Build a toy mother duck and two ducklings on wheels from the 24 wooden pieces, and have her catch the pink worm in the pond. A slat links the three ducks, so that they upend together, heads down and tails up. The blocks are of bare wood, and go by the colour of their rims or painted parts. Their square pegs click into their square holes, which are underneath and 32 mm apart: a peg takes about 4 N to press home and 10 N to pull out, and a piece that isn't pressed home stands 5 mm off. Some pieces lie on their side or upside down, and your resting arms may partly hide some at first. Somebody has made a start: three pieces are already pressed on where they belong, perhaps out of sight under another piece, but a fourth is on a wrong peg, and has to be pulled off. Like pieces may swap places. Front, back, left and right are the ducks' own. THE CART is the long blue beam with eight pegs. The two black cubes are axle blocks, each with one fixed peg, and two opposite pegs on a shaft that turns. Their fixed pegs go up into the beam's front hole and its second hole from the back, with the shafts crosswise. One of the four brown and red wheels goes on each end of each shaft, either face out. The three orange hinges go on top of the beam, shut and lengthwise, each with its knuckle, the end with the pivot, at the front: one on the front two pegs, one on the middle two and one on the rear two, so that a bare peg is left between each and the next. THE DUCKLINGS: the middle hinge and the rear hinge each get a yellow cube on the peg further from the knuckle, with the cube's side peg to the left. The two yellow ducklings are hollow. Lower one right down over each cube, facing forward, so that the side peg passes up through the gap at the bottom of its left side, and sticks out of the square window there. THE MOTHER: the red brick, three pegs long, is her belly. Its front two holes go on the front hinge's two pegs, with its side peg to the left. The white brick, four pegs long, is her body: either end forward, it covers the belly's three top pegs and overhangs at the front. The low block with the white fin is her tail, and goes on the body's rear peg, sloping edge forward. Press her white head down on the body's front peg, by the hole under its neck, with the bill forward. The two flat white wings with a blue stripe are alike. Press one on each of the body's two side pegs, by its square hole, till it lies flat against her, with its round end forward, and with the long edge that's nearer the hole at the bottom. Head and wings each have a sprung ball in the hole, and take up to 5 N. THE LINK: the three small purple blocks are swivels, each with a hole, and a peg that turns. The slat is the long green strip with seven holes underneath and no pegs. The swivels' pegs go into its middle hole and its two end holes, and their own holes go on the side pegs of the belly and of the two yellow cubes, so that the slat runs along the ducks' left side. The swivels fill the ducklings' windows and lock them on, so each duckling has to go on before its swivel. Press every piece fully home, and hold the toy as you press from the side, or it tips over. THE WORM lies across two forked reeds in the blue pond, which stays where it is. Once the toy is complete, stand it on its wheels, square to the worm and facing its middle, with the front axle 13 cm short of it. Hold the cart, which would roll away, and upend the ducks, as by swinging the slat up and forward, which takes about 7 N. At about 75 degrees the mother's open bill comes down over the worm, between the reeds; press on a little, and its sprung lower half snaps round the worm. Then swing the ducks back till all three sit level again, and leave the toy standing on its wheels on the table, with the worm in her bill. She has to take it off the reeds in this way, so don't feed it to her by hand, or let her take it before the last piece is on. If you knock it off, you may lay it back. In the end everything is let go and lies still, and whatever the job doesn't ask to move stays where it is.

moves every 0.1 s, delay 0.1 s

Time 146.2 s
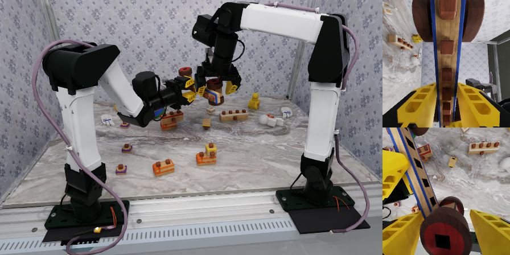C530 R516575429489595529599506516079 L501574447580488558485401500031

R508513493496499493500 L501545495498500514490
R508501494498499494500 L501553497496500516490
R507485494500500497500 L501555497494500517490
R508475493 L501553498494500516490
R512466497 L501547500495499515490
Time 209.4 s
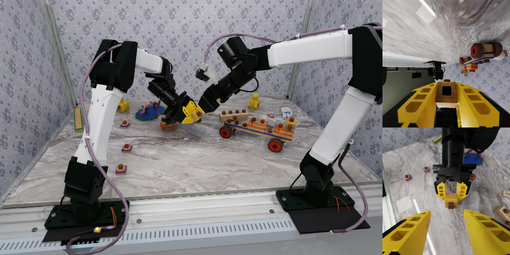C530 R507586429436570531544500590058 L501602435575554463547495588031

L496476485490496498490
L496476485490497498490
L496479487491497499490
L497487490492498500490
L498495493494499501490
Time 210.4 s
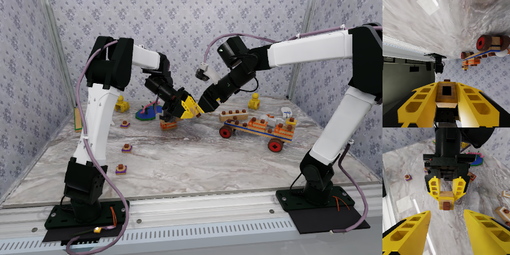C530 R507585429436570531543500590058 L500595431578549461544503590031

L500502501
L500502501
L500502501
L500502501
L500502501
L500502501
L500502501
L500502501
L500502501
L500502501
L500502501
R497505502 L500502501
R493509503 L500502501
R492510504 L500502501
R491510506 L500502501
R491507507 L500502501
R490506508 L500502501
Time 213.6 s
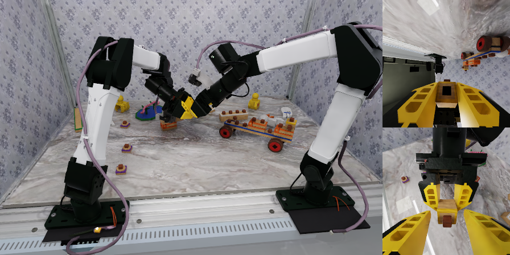C530 R501590432436570531544500590058 L500596431578549461544503590031

R502504499
R502504499
R502504499
R502504499
R502504499
R502504499
R502504499
R501503499
hold
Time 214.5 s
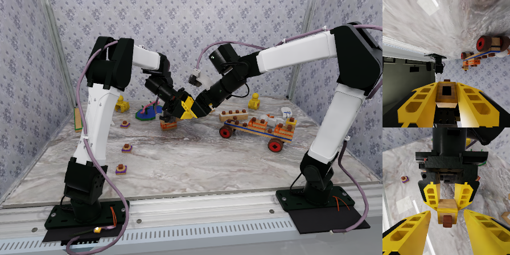C530 R502591431436570531544501590058 L500596431578549461544502590031

hold
R501500500500500499460
R500500500500500499460
R500500500500500499462
R500500500500500500469
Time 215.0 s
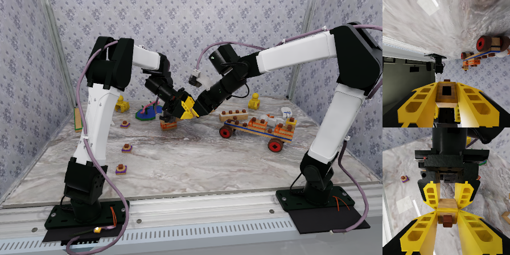C530 R502591431436570531544501590031 L500596431578549461544502590031

R500500500500500500469
R500500500500500500469
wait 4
L500500500500500500518
L500499500500500500518
L500500500500500500516
hold
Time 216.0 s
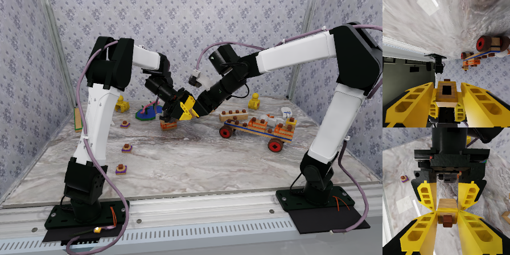C530 R502591431436571531544501590031 L500596431578549461544502590047

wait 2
L496497501
L492495504
L485491506
L479488505
L472487501503502501500
L468487497510505500500
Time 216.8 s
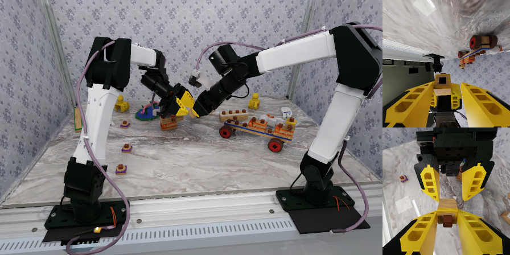C530 R502592432437571531544500590031 L496593436579550464543497590047

R508498505496505499490 L462488488521510503509
R515497511492511497490 L458486480532514505509
R529496518485521495490 L454483473539518509509
R539491527480529494490 L452483473545521511500
R549491527477535493490 L450489479547522513500
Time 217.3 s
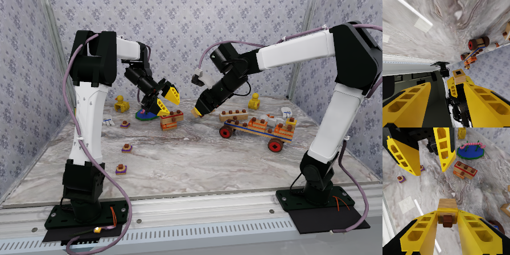C530 R505592433440574531550504587031 L482591434574560470550479584058

R555495522474538491490 L448498480546523516500
R560500512472540490490 L446503482545524520500
R563504506471541490490 L445504483545525523500
R565507500472542490490 L444504484544526526500
R566509496472542490490 L443504485542526528500
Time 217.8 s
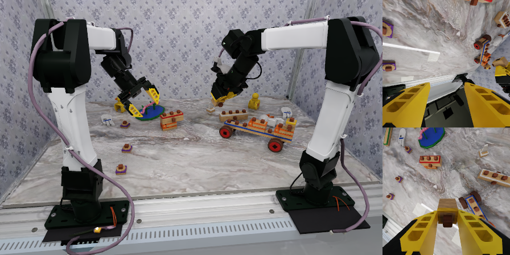C530 R525587445463587532586519547031 L461588425555583494576453545060

R565511492473543490490 L442506486540525532500
R564512489474543490490 L441507486538525535500
R562513485475543489490 L445506488532523535500
R561513482476543489490 L449504491528520534500
R554511481478539489490 L457503496523516530500
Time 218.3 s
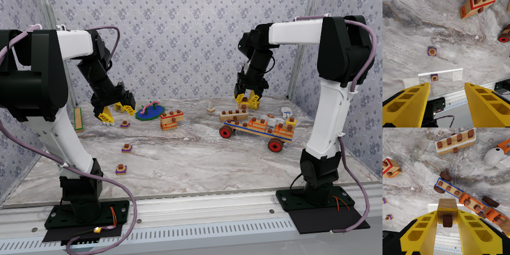C530 R547591445485597519598517492031 L441590416526594521596473504060

R549510479480536490490 L463503497519513526500
R536512481484527491490 L475500502514509519500
R527516482487520493490 L484499506510506513500
R518513485490513494490 L491498507508503508500
R513511485491508495490 L494499506507502505500
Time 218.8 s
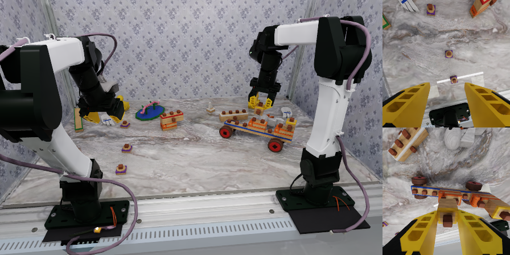C530 R560595443496600507590506457031 L432591413510594532599494488060

R511507488493505496490 L495499505506501504500
R510506488493504496490 L495499504506500504500
R510506488493503496490 L496498504505500503500
R510506488493503496490 L498498503504500502500
R509505488493502496490 L499498503
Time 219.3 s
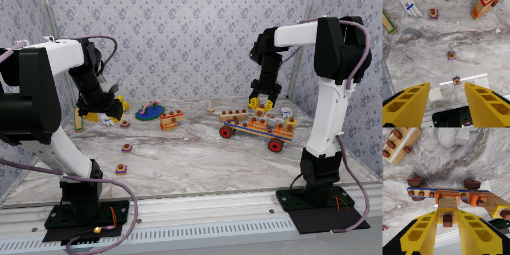C530 R561596442498600505588505453031 L431591414507593536599498487060

R506504490495501497490
R503502493497501498490
R502500496
hold
hold
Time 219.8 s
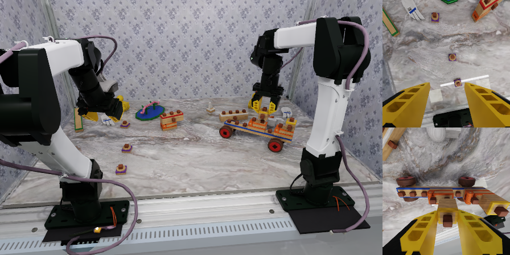C530 R563598440501600500587499451031 L431590415506593537599499487060

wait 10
R499501501
R499503502502500501490
R499503502
R499502502
R499500504503500501490
R499500505503500501490
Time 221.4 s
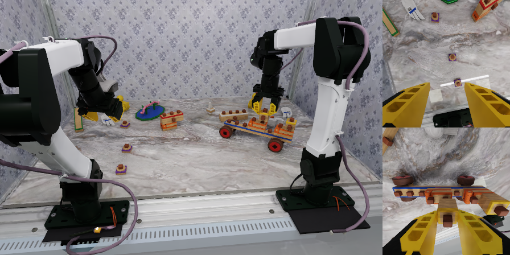C530 R563598439502600498587498451031 L431590415506593537599499487060

R499499505503500501490
R499499504503500501490
R499499503
R500498501
R500497500
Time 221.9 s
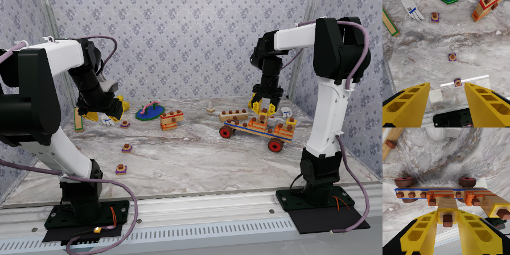C530 R563599440501600500587499451031 L431590415506593537599499487060

R500498500
hold
hold
hold
R499501499
R498501499499499500490
R498501499
R498500499
R498500499
R498500499
R498500499
hold
R499501500
R499501500
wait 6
R499504500498499500490
R499507500497499499490
R499510500496499499490
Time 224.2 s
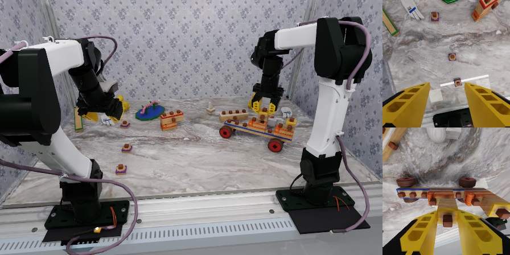C530 R563598440501600501587500451031 L431590414506593537599499487060

R499509500497499499490
R499506500
R500504500
R500504500
R500504500
R500504500
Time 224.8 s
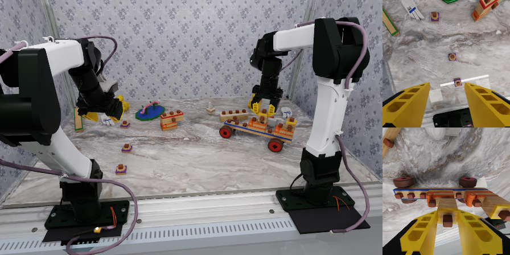C530 R563600440501600499587499451031 L431590414506593537599499487060

R500503500
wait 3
R501504499
R501507498499500500490
R501509497
R501510496
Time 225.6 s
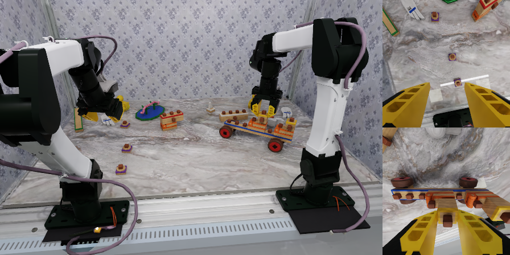C530 R563601440501600498587498452031 L431590414506593537599499487060

R501512495498500500490
R501511494
R501511494
R501511494
R501511494497500500490
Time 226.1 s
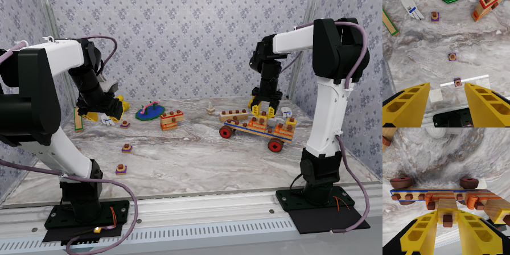C530 R563602440501600499588499452031 L431590414506593537599499487060

R501511494497500500490
R501511494496500500490
R501511494496500500490
R501511494496500500490
R501511495496500500490
R501507496498500500490
R500504498
R500502499499500500490
R500501500
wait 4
R500501500500500500528 L506502513501506498500
R500501500500500500528 L512504526502511497500
R500501500500500500524 L522508548505521495500
L532508566510529492500
L541510576515535490500
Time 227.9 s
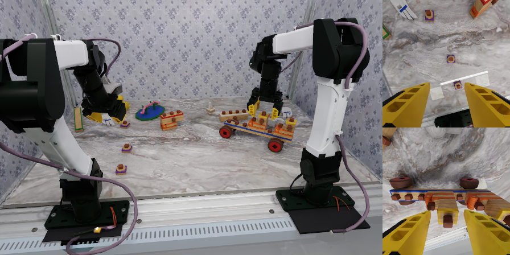C530 R563602440501600499588499452058 L433595421511594532598496478060

L545511579518538489500
R501487499501498500500 L549515576520540488500
R502473499501497501500 L551517574522540487500
R509460493507486502500 L553522568524541486500
R516450486512476504500 L555525564525541485500
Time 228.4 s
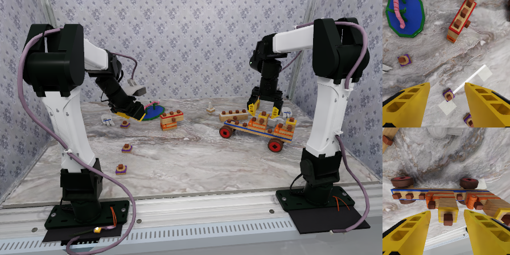C530 R563601440501600499588499453058 L446605444533589531582489444060

R521454474516467503500 L552524554525537486500
R524461469518463503500 L549522546524534487500
R520481468517462500500 L542515533520525489500
R515494476517463499500 L536510527517519491500
R509502485517467498500 L526501517513512493500
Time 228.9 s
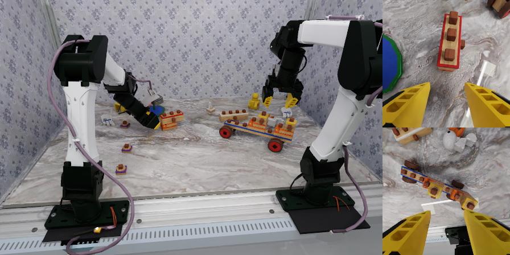C530 R571589431496598518599505491058 L463621462557577528551493414060

R505501495518471499500 L518496512510508494500
R503499501518476499500 L512493508507506495500
R502498504518479499500 L509495506505505495500
R500495507515486500500 L509496504504505496500
R498491508512491502500 L508497503504505496500
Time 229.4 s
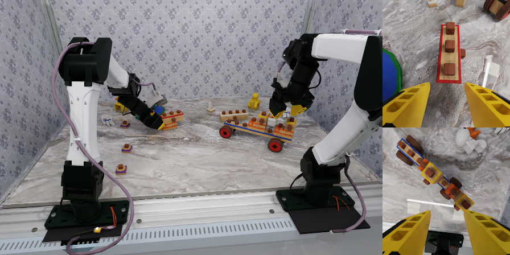C530 R575593424493596528597500523058 L466621465561574530546498411060

R497489510510496503500 L507498502503504497500
R497490509508498504500 L505499501502502498500
R497490507507499504500 L503499501
R497490506507500504500 L502500500
R497491505506500503500
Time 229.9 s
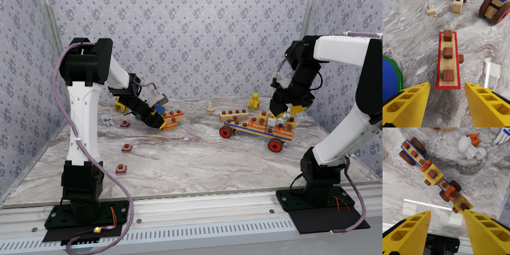C530 R575593426492594532596499528058 L468620466564571530543499410060

R498494503504500502500
R499498502 L500502499
L499502499
L499502499
L499502499
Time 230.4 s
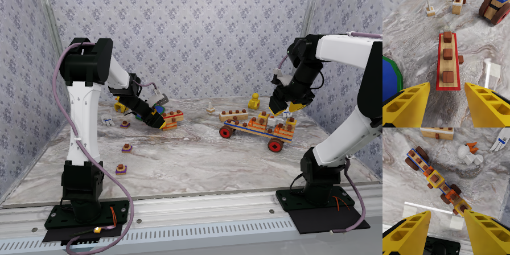C530 R575591427489593536596500529058 L468620466564570530543500410060

L499501499
hold
L499501499
hold
hold
hold
L499501499
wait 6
L504505501
L508508503
L508508503
L509508506
L507506508
L507505510
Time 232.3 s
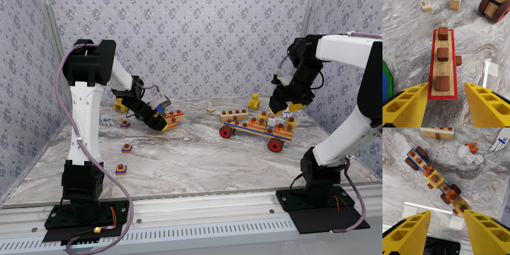C530 R575591427489593536596500529058 L471623465564572528543497410060

L507504510
L507503510503499499500
L506503511503499499500
L506503511503499499500
L505502510503499499500
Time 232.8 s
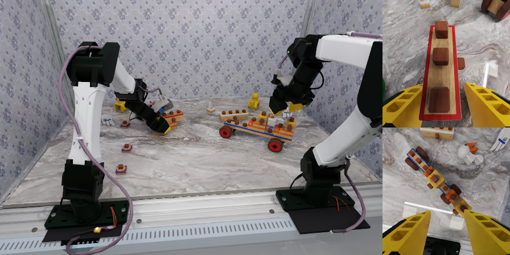C530 R575591427489593536596500529058 L473627466564572528543497410060

L503498509504499500500
L502495509504499500500
L502495508503499500500
L502496507503500500500
L502495507503500499500
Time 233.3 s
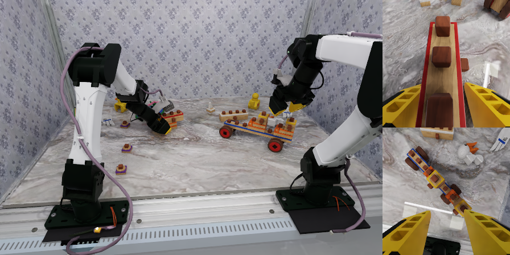C530 R575591427489593536596500529058 L473628467564572528543497410060

L502495507503500499500
L501496506
L501497504
L501499502
hold
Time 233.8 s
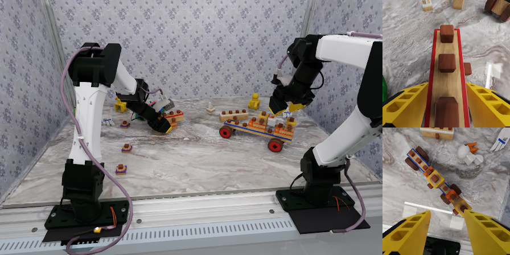C530 R575591427489593536596500529058 L474627468564571530544499410060

hold
hold
L500500500500500500460
L500500500500500500460
L500500500500500500460
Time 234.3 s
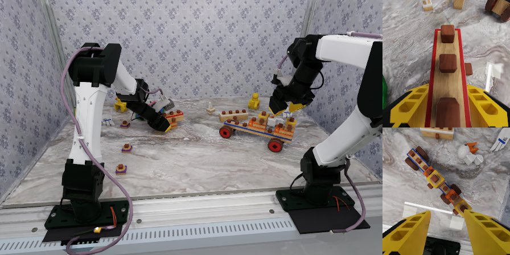C530 R575591427489593536596500529058 L474627468564571530544499410036

L500499500500500500470
L500500500500500500470
L500499500500500500470
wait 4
R507496502500504500500 L500489500
R514492503500508500500 L500479500
R525485505500514500500 L512472489499499501490
